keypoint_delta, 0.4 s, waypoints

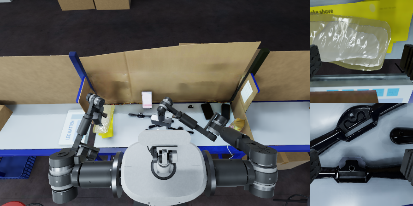R 31 1215 615, 3 99 13, 97 1 -24, 80. L -412 1166 641, -1 100 -2, 0 -2 -100, 80. Camera 1281, -1 83 56, 100 2 0

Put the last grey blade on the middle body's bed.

R624505636488498483483505467 L500500500
